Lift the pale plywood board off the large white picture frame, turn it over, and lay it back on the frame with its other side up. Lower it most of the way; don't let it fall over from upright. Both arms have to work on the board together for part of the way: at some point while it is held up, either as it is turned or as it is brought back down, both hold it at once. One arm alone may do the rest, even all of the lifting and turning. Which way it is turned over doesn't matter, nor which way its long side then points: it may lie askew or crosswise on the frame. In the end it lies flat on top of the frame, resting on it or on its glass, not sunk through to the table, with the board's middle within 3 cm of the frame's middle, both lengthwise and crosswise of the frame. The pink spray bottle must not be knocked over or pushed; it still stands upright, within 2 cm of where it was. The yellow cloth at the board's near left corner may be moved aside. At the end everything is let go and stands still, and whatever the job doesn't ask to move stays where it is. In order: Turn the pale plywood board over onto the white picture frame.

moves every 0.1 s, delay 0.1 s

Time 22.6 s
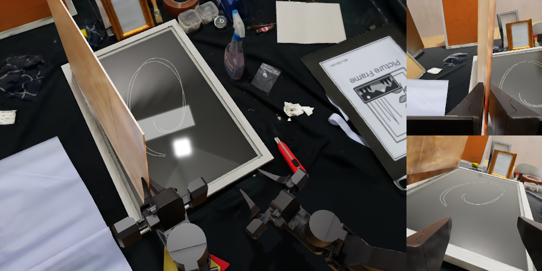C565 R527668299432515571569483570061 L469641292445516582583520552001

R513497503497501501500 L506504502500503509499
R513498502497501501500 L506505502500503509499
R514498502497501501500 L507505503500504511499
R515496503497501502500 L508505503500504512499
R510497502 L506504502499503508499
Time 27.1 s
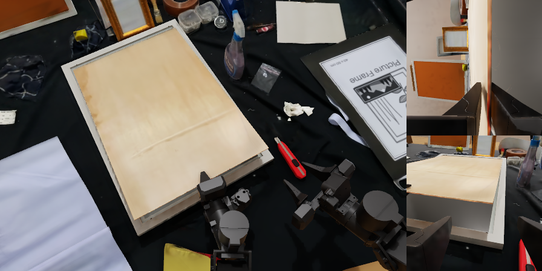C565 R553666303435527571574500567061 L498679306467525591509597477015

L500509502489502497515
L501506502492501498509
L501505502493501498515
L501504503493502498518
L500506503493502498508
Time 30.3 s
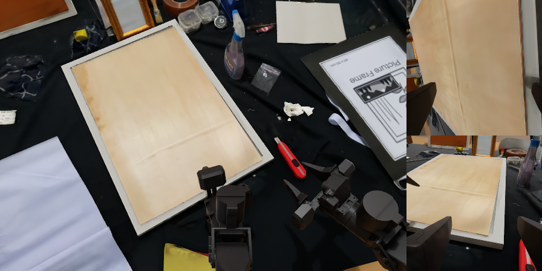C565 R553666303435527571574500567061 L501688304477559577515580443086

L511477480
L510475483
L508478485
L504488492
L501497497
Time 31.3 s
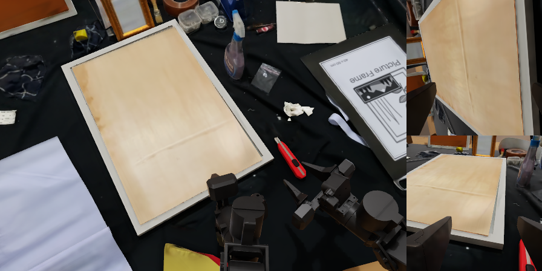C565 R553666303435527571574500567061 L507675295476559577515581443086

hold
hold
hold
hold
hold
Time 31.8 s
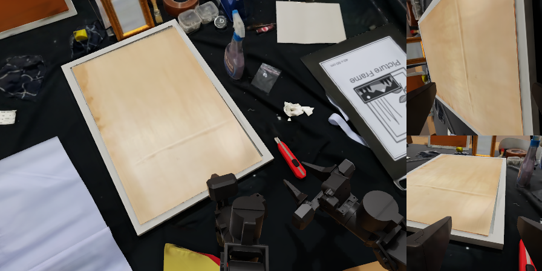C565 R553666303435527571574500567061 L507675295476559577515580443086

hold
hold
hold
hold
hold
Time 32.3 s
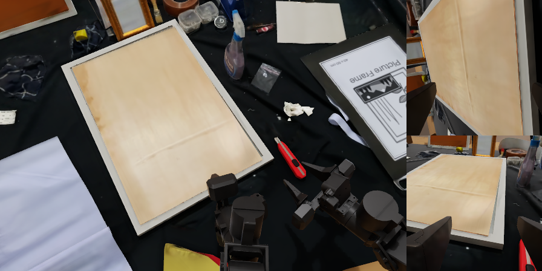C565 R553666303435527571574500567061 L507675295476559577515580443086

done
